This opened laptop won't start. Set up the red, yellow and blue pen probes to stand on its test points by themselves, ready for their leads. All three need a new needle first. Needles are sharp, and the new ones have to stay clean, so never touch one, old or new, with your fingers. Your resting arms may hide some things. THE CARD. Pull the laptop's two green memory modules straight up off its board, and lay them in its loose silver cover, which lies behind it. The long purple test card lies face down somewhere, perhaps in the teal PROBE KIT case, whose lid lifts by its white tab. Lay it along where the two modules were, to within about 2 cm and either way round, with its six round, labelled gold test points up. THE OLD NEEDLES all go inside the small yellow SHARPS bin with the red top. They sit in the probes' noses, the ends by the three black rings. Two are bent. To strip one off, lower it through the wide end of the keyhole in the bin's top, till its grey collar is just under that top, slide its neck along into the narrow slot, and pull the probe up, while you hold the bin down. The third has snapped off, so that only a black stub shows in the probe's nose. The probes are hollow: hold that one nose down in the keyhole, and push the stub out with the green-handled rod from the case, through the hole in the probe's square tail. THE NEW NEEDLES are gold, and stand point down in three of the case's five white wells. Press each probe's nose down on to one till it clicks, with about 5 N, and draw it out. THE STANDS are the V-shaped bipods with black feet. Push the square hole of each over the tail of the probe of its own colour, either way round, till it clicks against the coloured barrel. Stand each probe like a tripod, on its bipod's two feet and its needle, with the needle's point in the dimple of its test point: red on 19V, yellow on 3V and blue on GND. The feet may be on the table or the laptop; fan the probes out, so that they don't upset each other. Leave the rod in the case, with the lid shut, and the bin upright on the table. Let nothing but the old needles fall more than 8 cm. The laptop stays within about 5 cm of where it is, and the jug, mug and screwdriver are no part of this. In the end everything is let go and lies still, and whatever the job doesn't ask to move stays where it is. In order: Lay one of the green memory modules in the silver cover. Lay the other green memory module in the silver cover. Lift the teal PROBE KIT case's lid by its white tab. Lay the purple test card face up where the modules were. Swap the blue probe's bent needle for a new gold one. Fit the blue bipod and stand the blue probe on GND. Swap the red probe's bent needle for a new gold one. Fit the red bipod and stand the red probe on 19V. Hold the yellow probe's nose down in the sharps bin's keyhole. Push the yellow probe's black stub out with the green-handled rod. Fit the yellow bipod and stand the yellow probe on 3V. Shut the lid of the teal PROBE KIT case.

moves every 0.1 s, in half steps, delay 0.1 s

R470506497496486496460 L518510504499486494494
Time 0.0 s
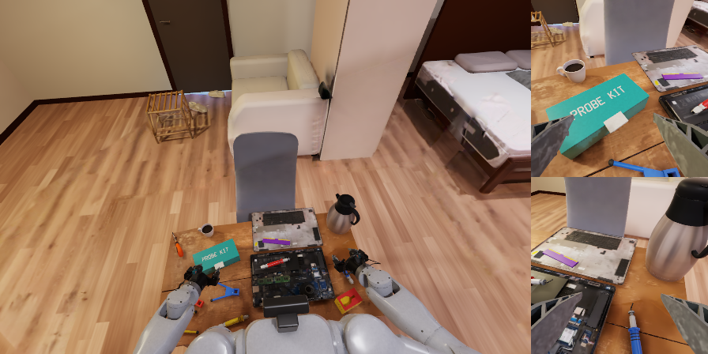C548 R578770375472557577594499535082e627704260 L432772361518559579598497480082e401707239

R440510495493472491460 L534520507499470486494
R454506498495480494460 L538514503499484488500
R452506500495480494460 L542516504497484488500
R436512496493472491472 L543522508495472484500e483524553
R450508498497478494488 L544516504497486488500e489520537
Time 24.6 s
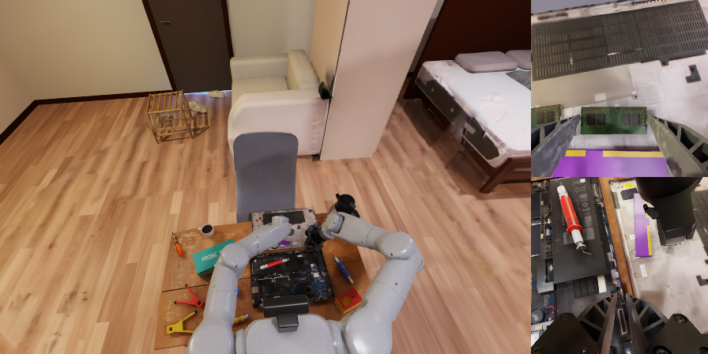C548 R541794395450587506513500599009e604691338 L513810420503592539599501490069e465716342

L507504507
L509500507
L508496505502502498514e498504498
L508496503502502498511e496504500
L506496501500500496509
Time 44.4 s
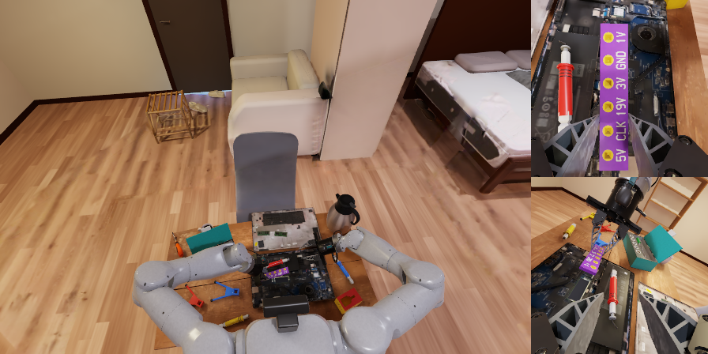C548 R533773375410543496476458587037e620705318 L495793356547588502517493402029e408696319

R538522505530492478500 L504548496505512533490
R538522505530492478500 L500558502505510531490e550526544
R538520507530490480500 L502538498503506516490e530520525
R538520507530490480500 L506512499
R538518505530490478500
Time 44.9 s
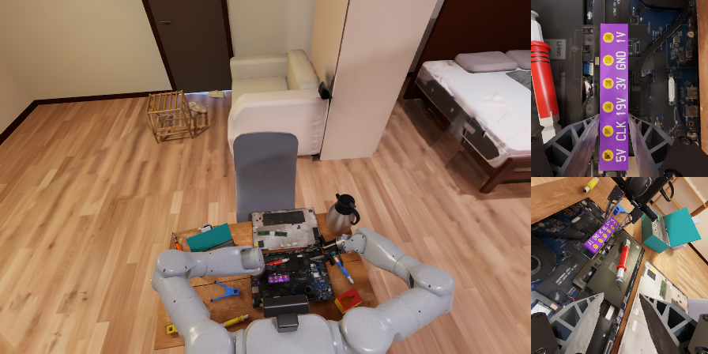C548 R543780376421561503459442570037e624702313 L495803355525597502510500401029e418699329

R538518503530490478500
R538518503530488480500
R538520501528486478500
R538520501526486478500 Le507486507
R538518501526486480500 Le509484509
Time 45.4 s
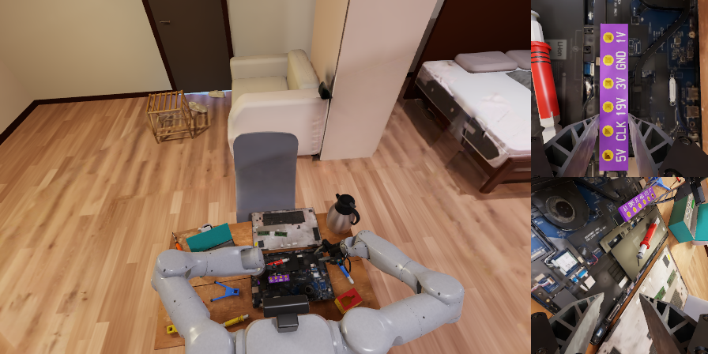C548 R554786377434574513439437547037e626701308 L495803355526597503511500401029e418699329

R538518499526484478500
R539522495526484478500
R537520495526482478500
R537522493522482478500
R535520493522482480500
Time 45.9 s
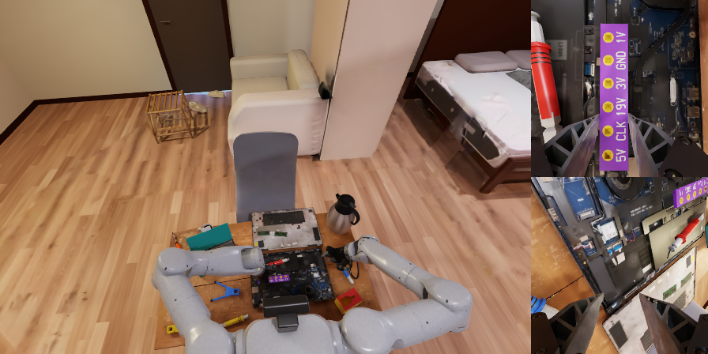C548 R564792377448582523420443521037e628700302 L495803356526597503510500401029e419697330

R535520493522482478500
R537520491522480478500 Le507486507
R533518491520478478500 Le507486507
R535520491518480477500
R531518491520478478500
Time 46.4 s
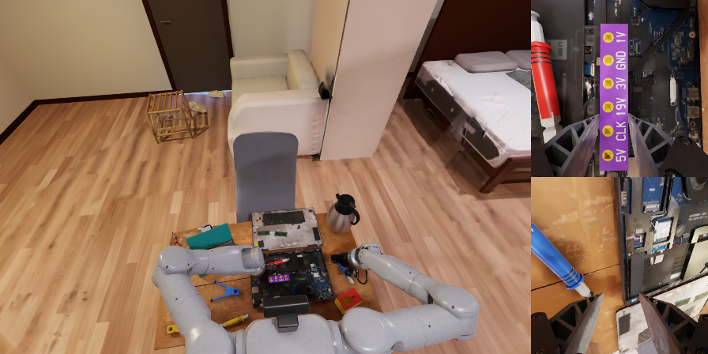C548 R574797376461586532408460494037e629699298 L495803356526597503510500401029e420695331

R531518489518478477500
R529518488516478477500
R517510493509488487500
R513510491507488489500
R518510496511484485500
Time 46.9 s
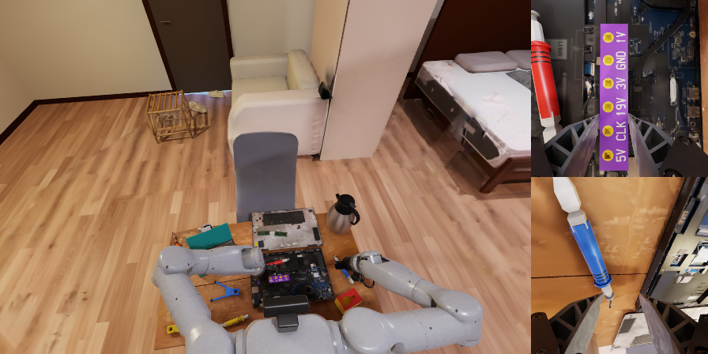C548 R581800374471588538406480473037e630698295 L495803356526597503510500401029e420695331

R517510491509486487500
R509506493505494492500 Le508490505
R506506495503494494500 Le508488505
R508506497505492492500
R510506497505492492500
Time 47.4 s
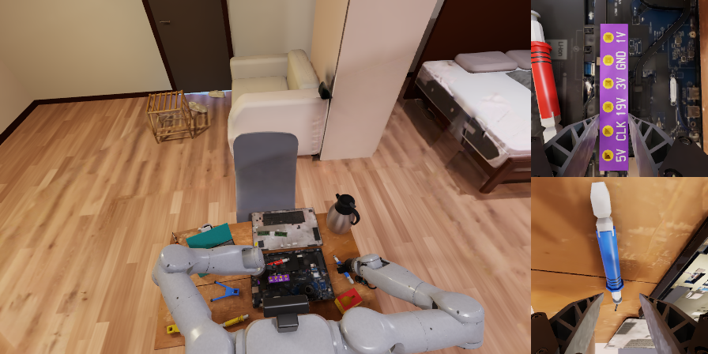C548 R585802374475588541407491463037e630698293 L495803356525597503510500401029e421694331

R508506497505492492500
R508506497505492492500
R508506495505492492500
R504504496504496496500
hold
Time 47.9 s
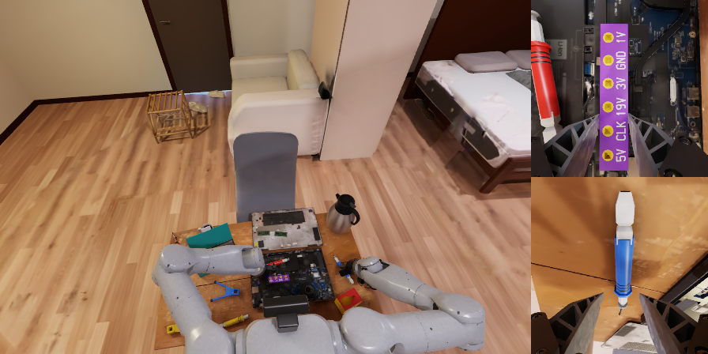C548 R587804373479587544410500457037e631698292 L495803356526597503510500401029e421694331

hold
hold
hold
R498516500 L500504500
R498528500 L500506500
R498532496 L500506500
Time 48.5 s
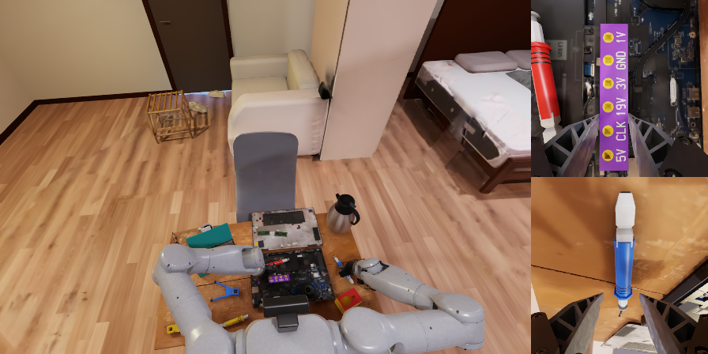C548 R587805373479587545410500457037e630698293 L495803356526597503510500401029e421694331

R498526498 L498506500
R498522500 L498506500
R498518500 L498506500
R498514500 L500504502
R498510500
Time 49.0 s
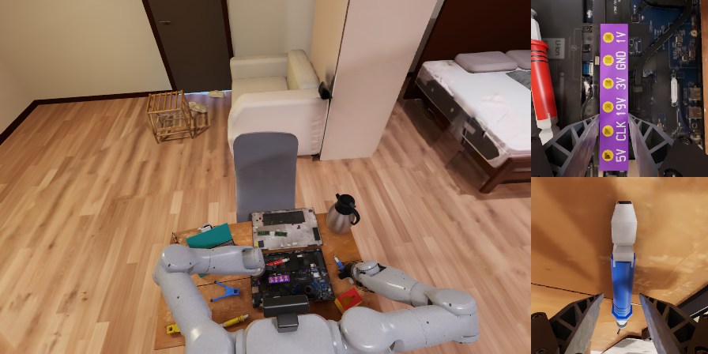C548 R587811373479587544410500456037e630700297 L495804355526597503510500401029e421694332

R498504500 L498506500
L498512500
L498514500
L498512500
R500500500498500500463 L500506500500500500514
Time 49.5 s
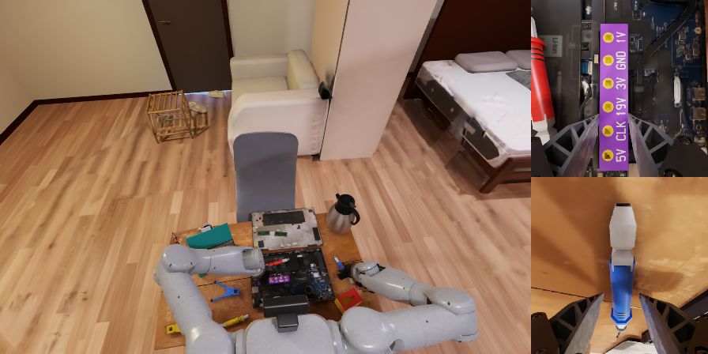C548 R587812373479587544410500456037e629700297 L495806355526597503510500401029e421695332

R500500500498500500463 L500504502500500500508
R498500504500500500478 L500502502500500500505
R498498504500500500483
R500498502500500500483
R500498502500500500483
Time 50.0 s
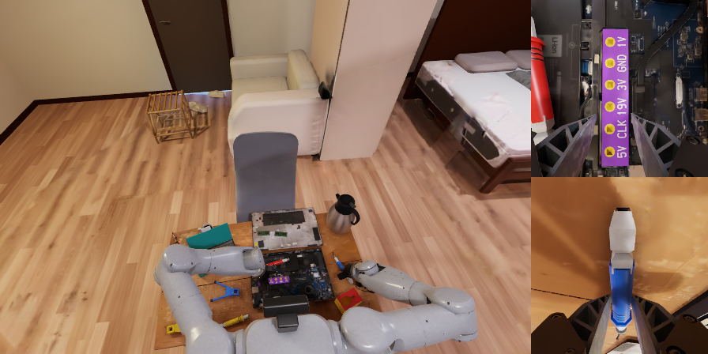C548 R587812373479587544410500456018e630700297 L495807356526597503510500401036e422695332

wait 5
R500476500 L498480500
R500450500 L498460500
R502436496497506506490 L529462492503504494500
R503438490491514509490 L558476483505508490500
R505446490489514509490 L562486475503508490500
R503458492491512509490 L565496473503506490500
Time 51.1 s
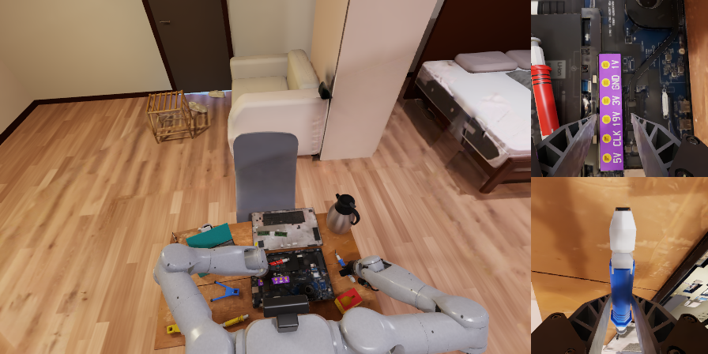C548 R587800370477589539408493462018e631697290 L501800354529596504507502400036e422694332

R503468488489514509490 L569504472503506488500
R503472484487516509490 L571506466501508486500
R503478492491512507490 L550504476501506490500
R503484492491510507490 L550502476501504488500e510534503
R503486486489514509490 L565502473503502486500e510544501
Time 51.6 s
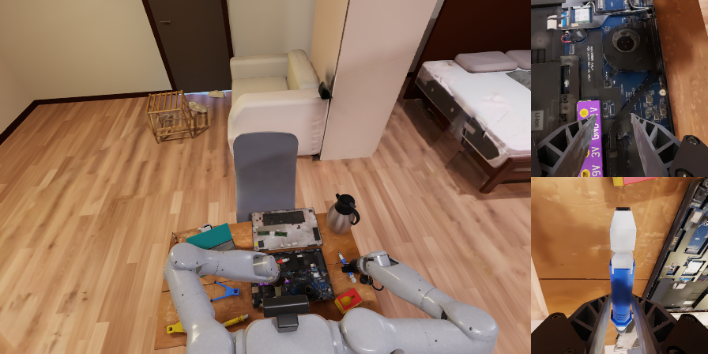C548 R587793367474591533405482474018e631695285 L516801349538592505503504400036e427700335

R505484486487516509490 L573502466501502484500
R505488490492510505490 L553500472499502488500
R503490492494510505490 L550498476501500488500
R503492486487514509490 L562496475501498484500
R503490484487514511490 L573494466500500482500
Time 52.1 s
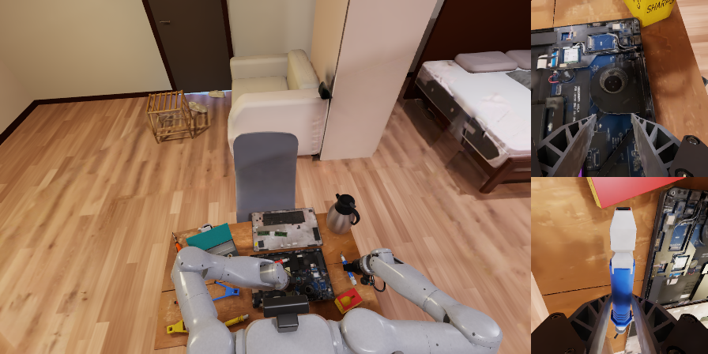C548 R587790363470592526405472488018e631695282 L531801344549587507503507400036e430709336

R505494492492510505490 L550496476499500488500
R505496490492512505490 L550494478499496488500e513542493
R501494486487514509490 L560492479501492484500e515552489
R503494484487516511490 L571490470500494480500
R505496492491510507490 L550492476499496486500
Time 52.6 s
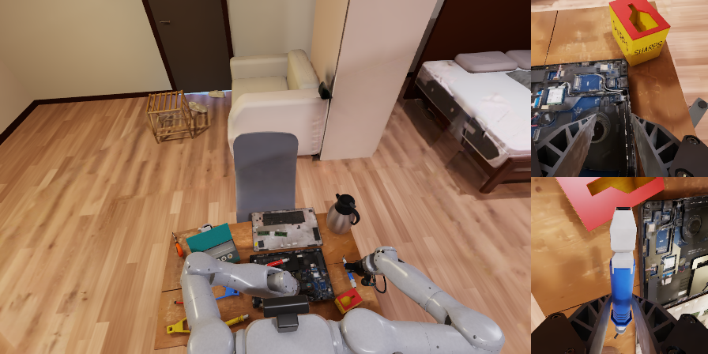C548 R587788360465591520407464502018e631695281 L546799338560579510507507401036e435719335

R505496488490510505490 L550490482499492488500
R503494486487514507490 L562486481499488484500
R501494486487516509490 L572484474498488480500
R503498490491510507490 L550490478497492486500e519544484
R503498488489510507490 L548488482495490486500e520548478
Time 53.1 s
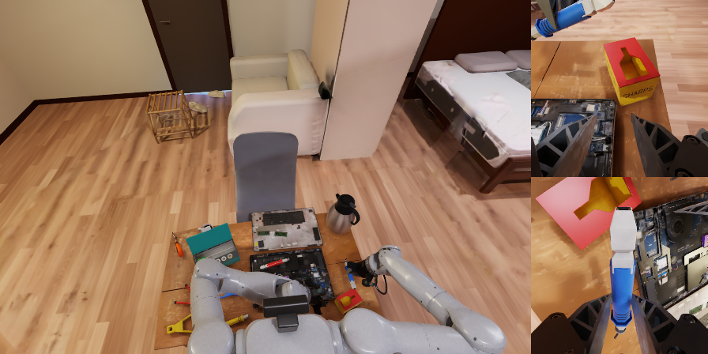C548 R587787357460590515411458517018e631695280 L561796333570570515516505401036e442729333

R501496484485516511490 L560482485495484484500
R504496482485516511490 L568480480496482482500
R504496478481520512490 L542488484497490488500
R502492476479524514490 L513498491
R502492476477524514490
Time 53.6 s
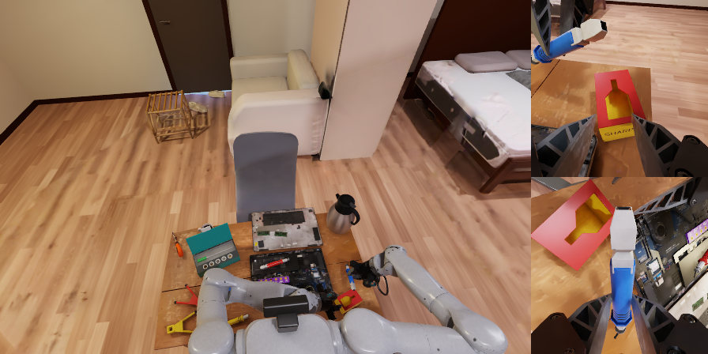C548 R586785352451587509420452536018e631694279 L573793330576562521527500404036e448738328

R502490474477524516490
R502490476477524516490
R502490476477524514490
R500488478477524514490
R500488478477526516490e498484496
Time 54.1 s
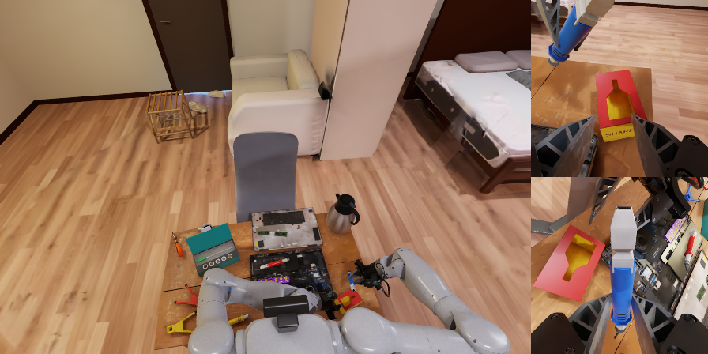C548 R585781347439580503439451563018e631693277 L573793330576562522527500404036e448738328

R502486478477526516490e499484494
R502490472473524514490
R500486478475524514490
R498484480477524516490
R498484478477526516490
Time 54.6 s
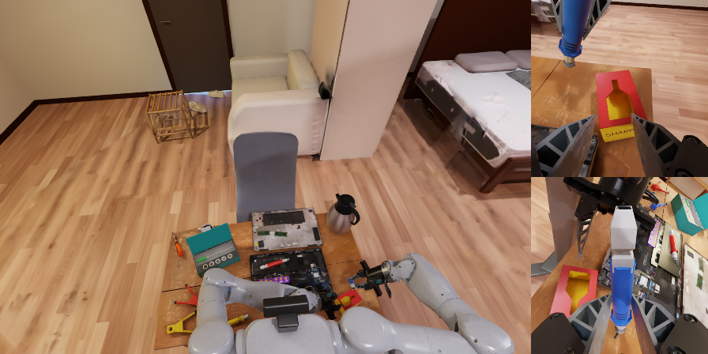C548 R583776342428569502463459584018e631690275 L573792330576562522527500404036e448738328

R498484478475526514490
R496486476475524516490
R494486477477524516490
R496492476475524516490
R494494473475524516490
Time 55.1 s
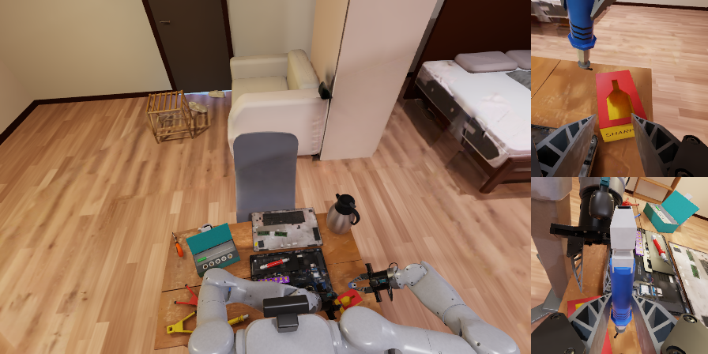C548 R581770338419558507490474596018e630687272 L573792330576562522527500404036e448738328

R494502473477524514490
R494506475479520512490
R496508480483514511490
R497510484487510507490
R497510486490510505490
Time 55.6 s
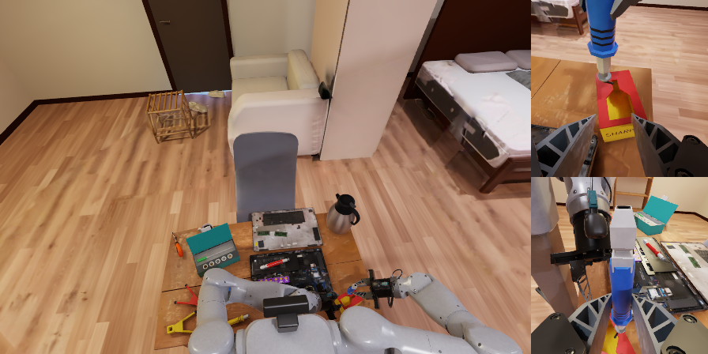C548 R579770334414549512509491599018e630686270 L573792330576562522527500404036e448738328

R497510486489510507490
R497508486489508507490
R497510486490508505490e499506492
R497508490492508503490e499506492
R498502496
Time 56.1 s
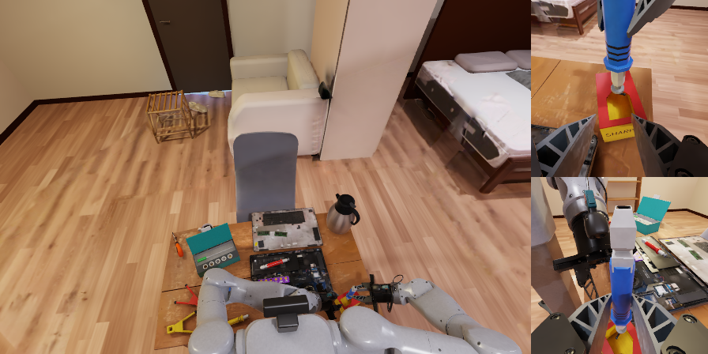C548 R579772331413546516517500598018e630686269 L573792330576562522527500404036e448738328

hold
hold
hold
R498524496500500502490
R500546496
R499554494
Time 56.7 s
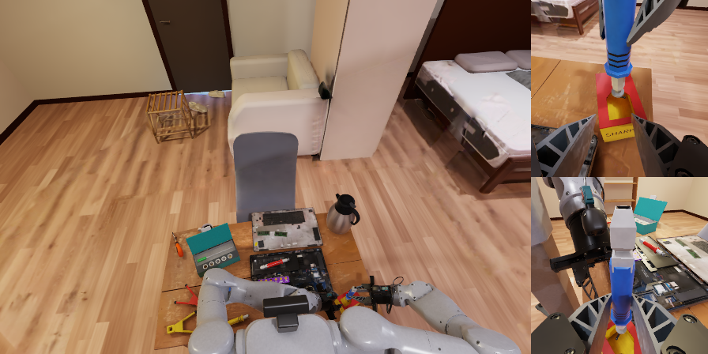C548 R579775331412545517519499598018e630687270 L573792330576562522527500404036e448738328

R498550496
R498530496
R498512496
R519502508
R539502515
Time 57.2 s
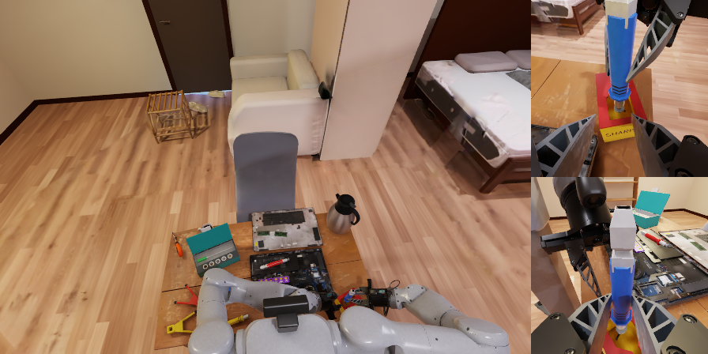C548 R579782331412545517519500598018e631690276 L573792330576562522527500404036e449738328

R542502522 L529502509
R538500521 L557504517
R531500519 L563500515
R517500512 L559506515
R503500506 L555512513
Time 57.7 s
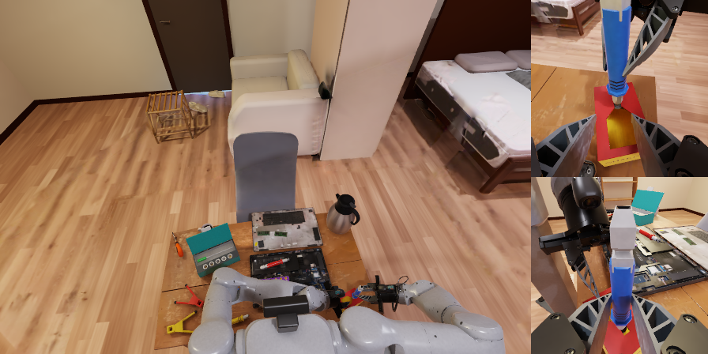C548 R588782335412545517519501598018e631692280 L583794333576562522527501404036e457739329

L545510512e541514489
L524514506e521514488
L506520501
L500514500
L500508498
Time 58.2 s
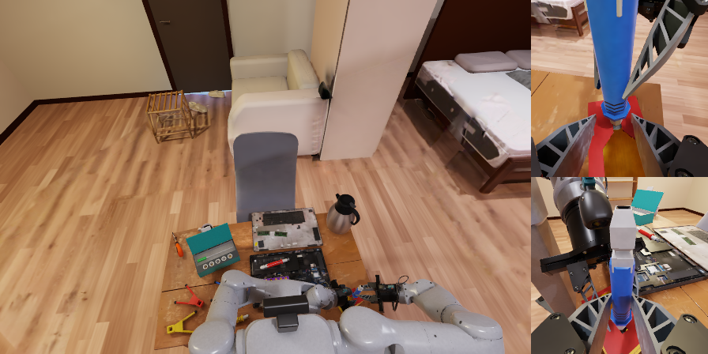C548 R588782335412545516519501598018e631692280 L590797335576561522528501404036e464741327

R500490500 L496506498
R500482500 L496506498
R502480500e500502478 L496506498
R500480502e500504478 L494508499
R500484504 L496506500
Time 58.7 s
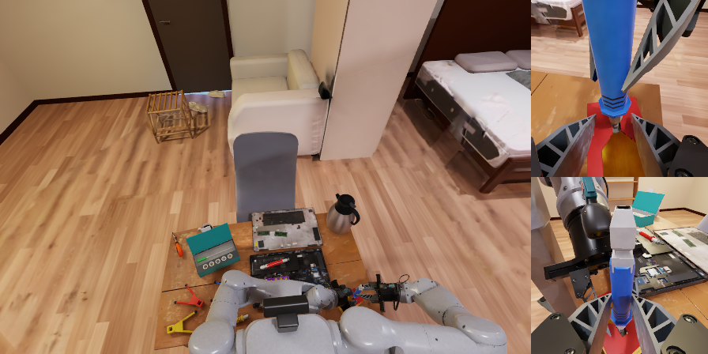C548 R588780335412545516518501598018e631692277 L590797335576561522527500404036e465742327

R500492502 L496506500
R502494498 L496506500
R500490498 L496506500
R500488500 L496506500
R500490500 L496506500
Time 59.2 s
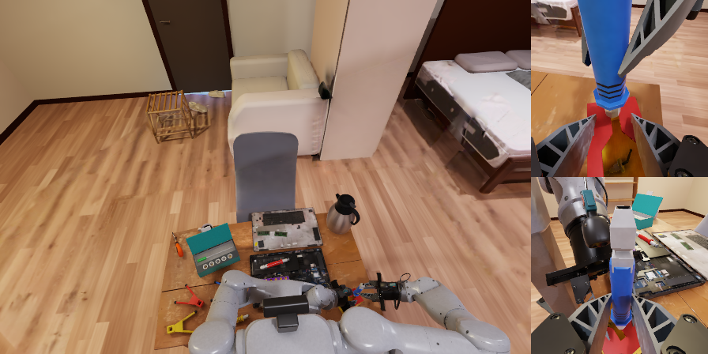C548 R588777335412545516518500598018e631691275 L590797335576561522527500404036e465742327

R500494500 L496506500
L496506500
L496506500
L496506500
L496506500
L496506500
L496506500
L496506500
L496506500
L496506500
L496506500
L496506500
L496506500
L496494500
L496480500
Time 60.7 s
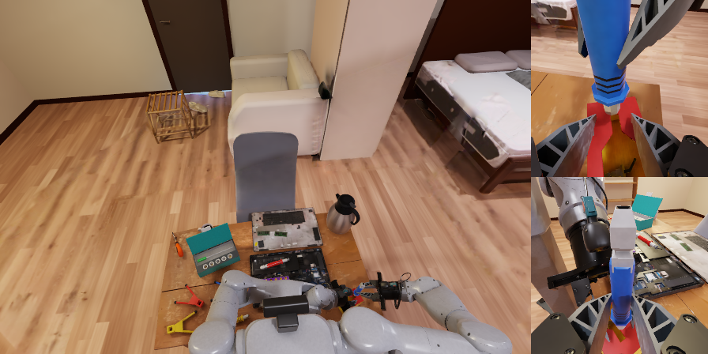C548 R588776335412545516519500598018e631691274 L590797335576561522527500404036e464741327

L470474499498500502508
L448470502500502502508
L434472502500502502505
L462476503
R473500510 L459486505502502502500
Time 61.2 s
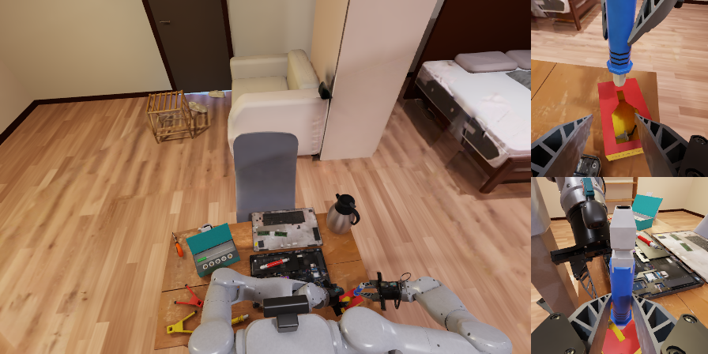C548 R588776335412545516519500598018e631691274 L579794334574565520526500403043e454739329

R446502517 L445492505502504504500
R430500520 L431496506500504504500e435490490
R451498514 L453496504e453498488
R450498516 L455494504500502502500
R440502521 L444492503500504504500
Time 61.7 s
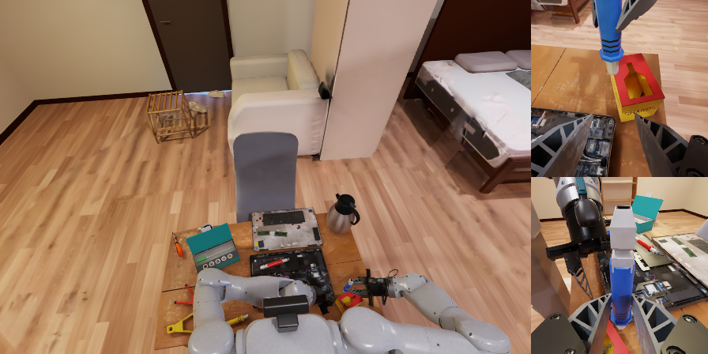C548 R577776340412545517519501598018e631692275 L565794334571568518523501403043e442736327

R428500522 L431496508501504506500
R449498514 L453494506
R449498514 L453494504502502504500e459486486
R440502519 L442494503500504504500e449482482
R428500520 L433496508500504504500
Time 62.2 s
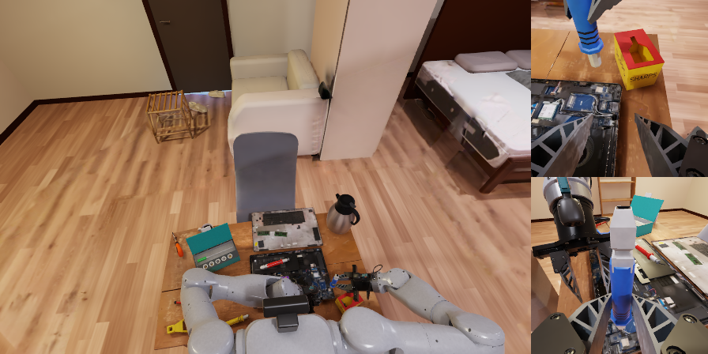C548 R563777345413545517520501598018e631693280 L550795335567572515520501402043e430731326

R449500514 L453494510
R449498514 L455494506502502504500
R440502519 L444494503501504506500
R428498520 L431496508501504506500
R449500512 L453496508
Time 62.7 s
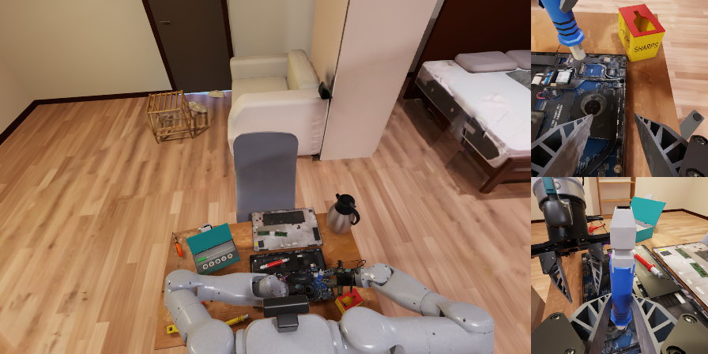C548 R548777350413545517520501598018e631696287 L534796336564576512517502401043e419724321

R449498514 L455496508502504504500e466482477
R438502519 L443496505499506506500e462478471
R426498520 L433496510501504506500
R447498511 L455494510
R447498513 L455496506502502504500
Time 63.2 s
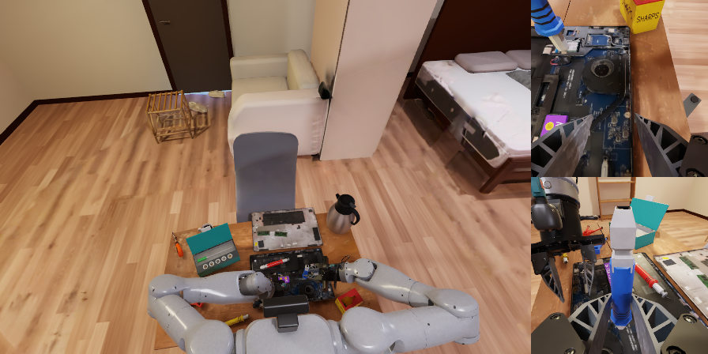C548 R534777354412545517519500598018e629700297 L519798337559580510514502401043e409718315

R438502519 L443496505499506506500
R426498520 L433498510501506506500
R447498511 L455496512502502504500
R449498512 L455498510501502506500
R440502519 L443500511501506508500
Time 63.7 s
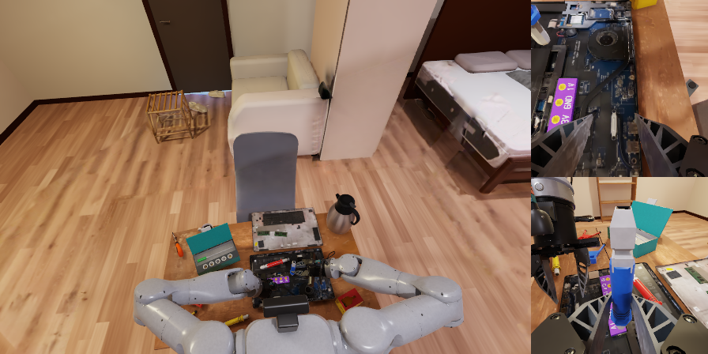C548 R521777359412545517519500598018e626703308 L504799338554584507510502401043e403711309

R428500522e466512565 L431500512501506508500e477482464
R447500513e474506550 L453498514501504506500e482492472
R449500512 L457498514501502506500
R440502519 L445500513501506508500
R428500520 L432502516501506510500
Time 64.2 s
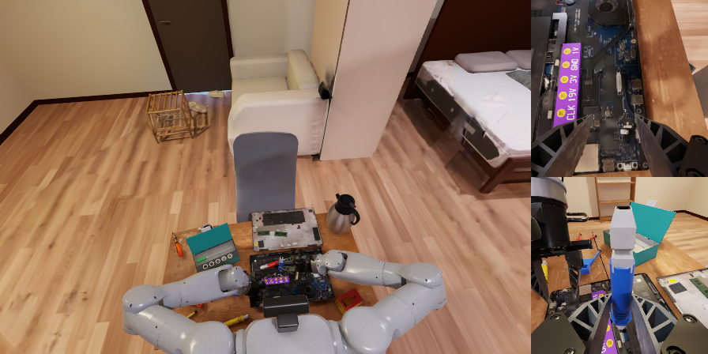C548 R507777364412545517520501598018e620706319 L489800339548588504505501400043e399707303

R447500511 L453500514501504506500
R449502512 L455500514501506506500
R440506519 L443502513501508510500
R428502518 L432504520501506512500
R447502509 L455500514501504508500
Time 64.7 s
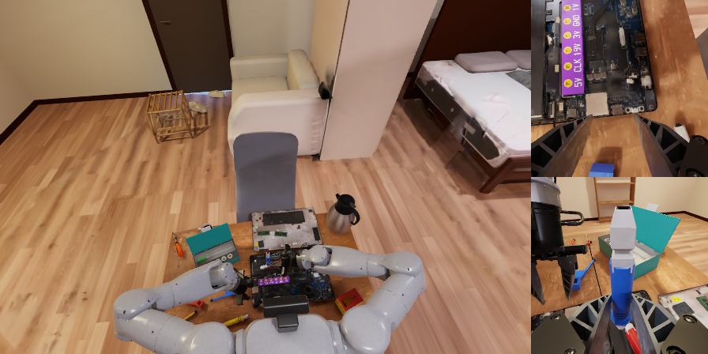C548 R492777369412545517520500598018e610709330 L473802341539592500500500400043e396704299

R447502511 L454502516503506508500e495502486
R438506519 L442504515501510512500e495502488
R426502518 L434506520501508512500
R447502509 L458500516501506508500
R447502511 L485496511
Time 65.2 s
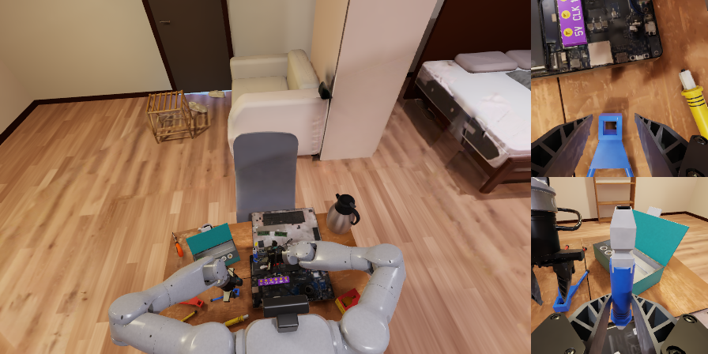C548 R478777374412545517519500598018e599713338 L458804344530595498494499400043e395703296

R438504519 L501496506
R426502518 L504496504
R449502510 L506496505
R449502510 L506496505
R438504519 L506496505
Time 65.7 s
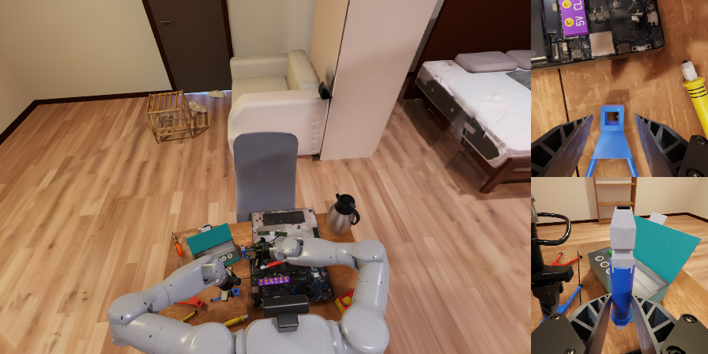C548 R465778378412545517519500598018e588716344 L457804344528596498494499400043e395702296

R428502518 L506496505
R447502509 L504496502
R457508506 L504496502
R461514509
R463514505
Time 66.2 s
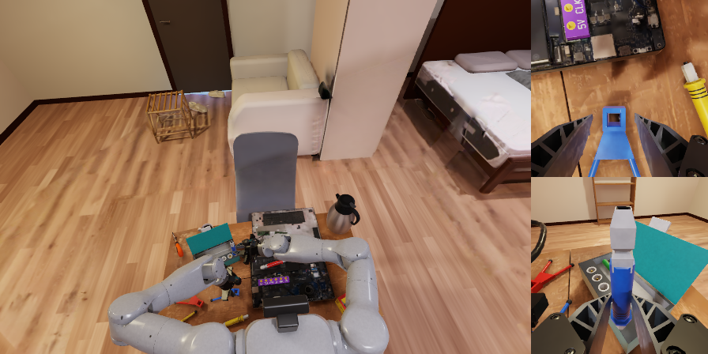C548 R452778383412545517519500598018e576718347 L457804345529596498493500400043e395702296

R470512503
R476508504
R480506502
R482506500
R486506501
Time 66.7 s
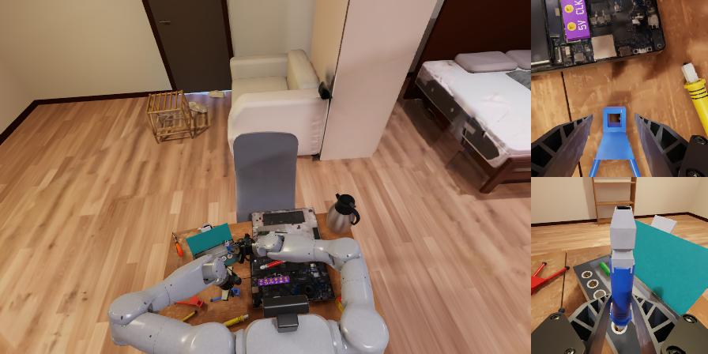C548 R446781385412545517519500598018e570720348 L457803345529596498493500400043e395702296

R492508499
R496510498
R496514496
R498514496
R498508496
